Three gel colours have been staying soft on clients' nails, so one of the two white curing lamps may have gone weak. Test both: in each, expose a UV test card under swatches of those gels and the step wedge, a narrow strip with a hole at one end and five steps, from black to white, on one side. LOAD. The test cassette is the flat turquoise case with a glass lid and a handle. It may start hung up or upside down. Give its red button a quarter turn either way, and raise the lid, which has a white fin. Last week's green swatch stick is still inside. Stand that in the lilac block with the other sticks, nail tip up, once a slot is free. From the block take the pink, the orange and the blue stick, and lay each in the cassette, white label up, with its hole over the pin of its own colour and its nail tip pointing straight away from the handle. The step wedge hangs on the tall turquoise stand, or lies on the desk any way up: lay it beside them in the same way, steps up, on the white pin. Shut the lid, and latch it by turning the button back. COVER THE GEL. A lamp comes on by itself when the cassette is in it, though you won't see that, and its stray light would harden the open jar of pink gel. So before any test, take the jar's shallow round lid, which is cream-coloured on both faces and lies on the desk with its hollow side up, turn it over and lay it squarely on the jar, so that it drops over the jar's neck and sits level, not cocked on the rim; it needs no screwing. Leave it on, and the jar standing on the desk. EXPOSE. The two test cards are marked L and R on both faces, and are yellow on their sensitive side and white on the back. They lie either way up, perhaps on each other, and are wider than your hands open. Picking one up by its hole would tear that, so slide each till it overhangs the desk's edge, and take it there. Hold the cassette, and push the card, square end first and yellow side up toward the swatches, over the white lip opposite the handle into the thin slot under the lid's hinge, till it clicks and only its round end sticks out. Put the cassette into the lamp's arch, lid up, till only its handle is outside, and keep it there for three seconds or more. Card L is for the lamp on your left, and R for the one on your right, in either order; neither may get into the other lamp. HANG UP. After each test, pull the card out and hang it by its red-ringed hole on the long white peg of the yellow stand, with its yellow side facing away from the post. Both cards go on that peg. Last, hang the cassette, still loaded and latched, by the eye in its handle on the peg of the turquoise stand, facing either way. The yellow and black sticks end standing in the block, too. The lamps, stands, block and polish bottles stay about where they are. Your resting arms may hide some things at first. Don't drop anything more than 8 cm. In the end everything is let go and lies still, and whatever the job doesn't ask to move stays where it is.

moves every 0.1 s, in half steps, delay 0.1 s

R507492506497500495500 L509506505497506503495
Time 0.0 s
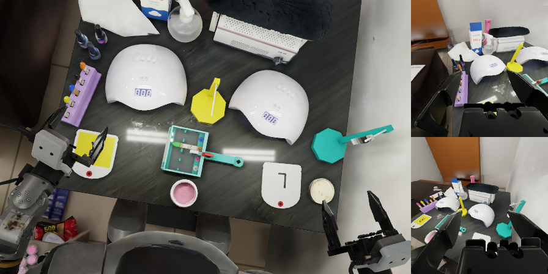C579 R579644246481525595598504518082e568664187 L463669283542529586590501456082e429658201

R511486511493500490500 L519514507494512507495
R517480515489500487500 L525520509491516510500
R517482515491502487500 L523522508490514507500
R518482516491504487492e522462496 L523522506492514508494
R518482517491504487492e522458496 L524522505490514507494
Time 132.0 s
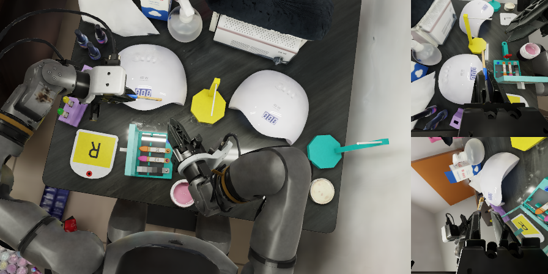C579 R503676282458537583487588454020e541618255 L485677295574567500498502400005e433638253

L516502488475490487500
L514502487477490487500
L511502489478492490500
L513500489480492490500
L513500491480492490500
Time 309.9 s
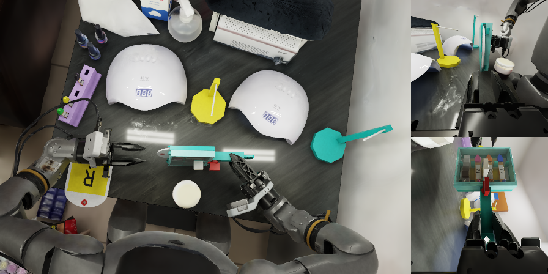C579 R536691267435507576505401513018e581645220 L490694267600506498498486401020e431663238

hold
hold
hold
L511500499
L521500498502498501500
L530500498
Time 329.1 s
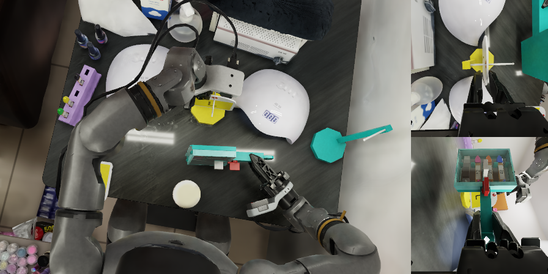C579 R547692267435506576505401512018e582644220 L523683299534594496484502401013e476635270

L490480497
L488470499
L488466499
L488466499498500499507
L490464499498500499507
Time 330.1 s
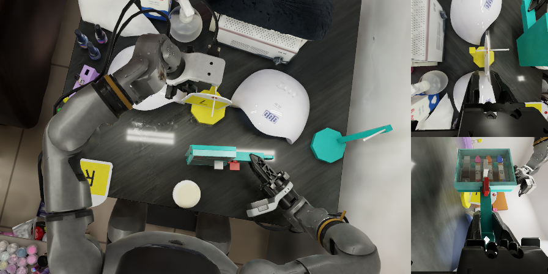C579 R547692267435506576505401512018e582644220 L516676302548588495483504402020e465635270

L503488497505510452500
L499488496510508451500
L498488493512508451500
L497486489514508450500
L496486486516506450500
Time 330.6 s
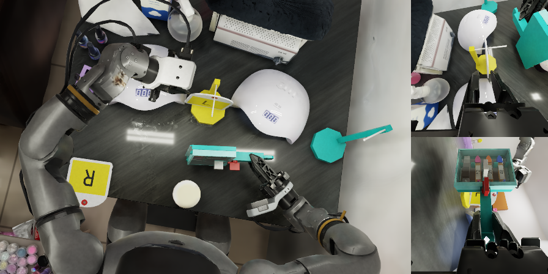C579 R547692267435506576505401512018e582644220 L513678302572569496481515403020e452644266

L492488483518502451500
L488488482522500452500
L484488477523498455500
L480486474525496455500
L476486468527492456500
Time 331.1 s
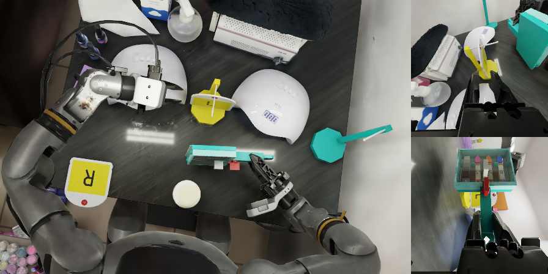C579 R547692267435506576505401512018e582644220 L508682297590544504489531406020e442654257

L472488465530490459500
L466490459531486463500e461516446
L460492456532484465500e466514445
L453496445529484469500
L451502438528482475500
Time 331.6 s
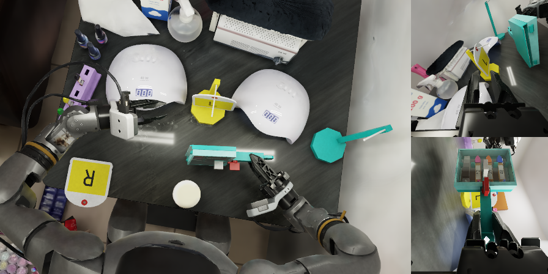C579 R547692267435506576505401512018e582644220 L500683289596517521510550414020e434660245

L464490459522486481500
L464490459521486485500
L455496454518480486500
L455504452515482492500
L457500455516480496500
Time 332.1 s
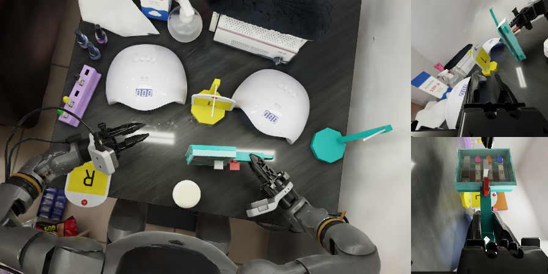C579 R547692267435506576505401512018e582644220 L490685279593503537528560425020e428661232

L451504451517476499500
L455506452515480500500
L456504457515478504500
L451510453514474508500
L462510458512480510500
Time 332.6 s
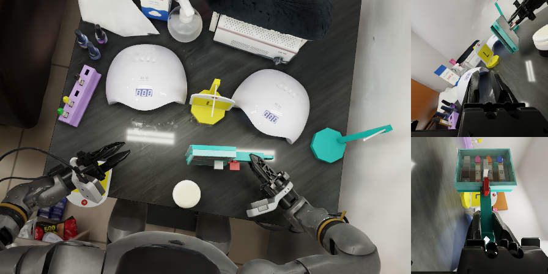C579 R547692267435506576505401512018e582644220 L480687271586498551538568437020e426659221

L461510462513478514500
L454514456512472516500
L449522444511468522500e515484411
L450520449513468527500e522484415
L452520449512470530500
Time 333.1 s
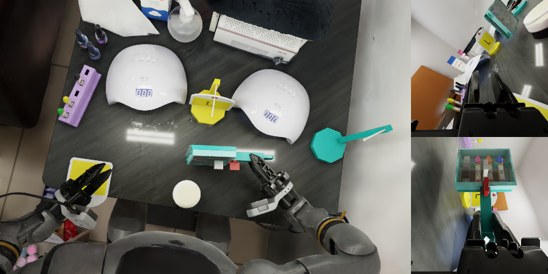C579 R547692267435506576505401512018e582644220 L470691260574502568542577452020e426656205

L454520450512472532500
L458522449510472532500
L459522447508472531500
L461522446506472531500
L464522444503472532500
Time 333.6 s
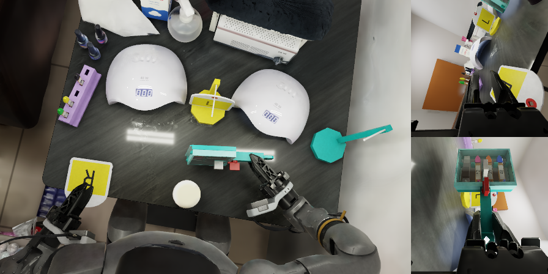C579 R547692267435506576505401512018e582644220 L459696250553509585530591471020e433653190

L466520443503472534500
L468518443503474534500
L478512459500482523500
L482510460498484520500
L481510457497484520500
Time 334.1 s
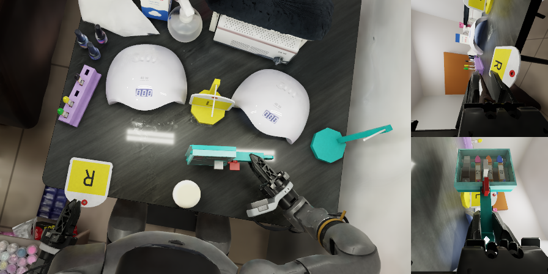C579 R547692267435506576505401512018e582644220 L452700242534513593514597481020e441652181

L481510455497484520500
L485508465496488513500
L489506466495490511500
L491504466493490510500
L491504464492490512500
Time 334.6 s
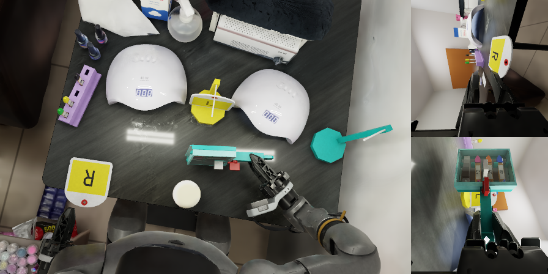C579 R547692267435506576505401512018e582644220 L449701238523514596504599484020e445651178

L491504466495490511500
L490504468495490511500
L490504468493490510500
L495502472494494507500
L496500476493496502500
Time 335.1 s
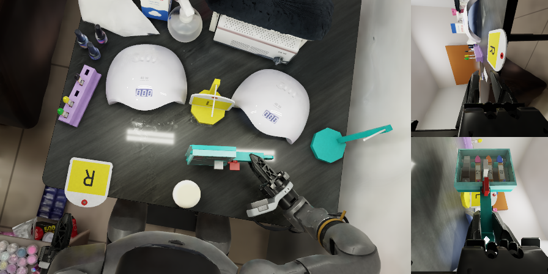C579 R547692267435506576505401512018e582644220 L448702235516515597497599485020e448651177

L498500479494498500500
L500500479494498500500
L500500479492498500500
L499500481492498500500
L501500488
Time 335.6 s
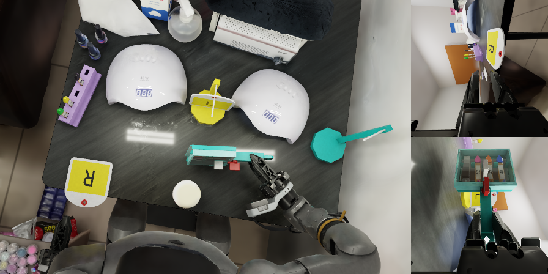C579 R547692267435506576505401512018e582644220 L447702233516517597496599484020e449650176

L502502492
L502502494
hold
hold
hold
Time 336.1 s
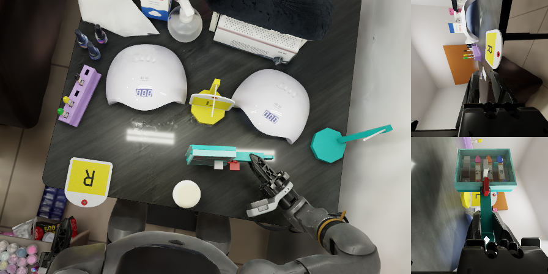C579 R547692267435506576505401512018e582644220 L448702232515518597496598482020e449650176

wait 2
R496500501489500501490 L499512502
R493500502481500503490 L500522506500498500500
R491498504474502505490 L500532508
R493500502478502504490 L500524506
R493500502478502504490 L500526506
R493500502476502504490 L502528509
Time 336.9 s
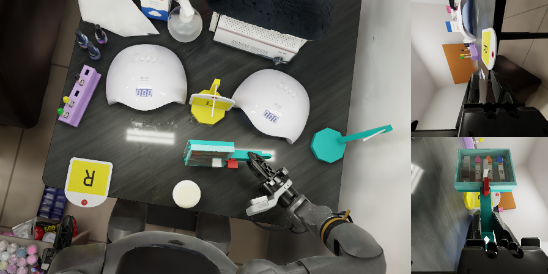C579 R546692268435515574506403525018e582640219 L447706234514518597497598482020e449653177

R493498502472502505490 L501532511500498500500
R494498500480502505490 L501522504
R492498500474502505490 L503514513
R489498501465500505490 L504510522
R493494502474502505490 L505508520
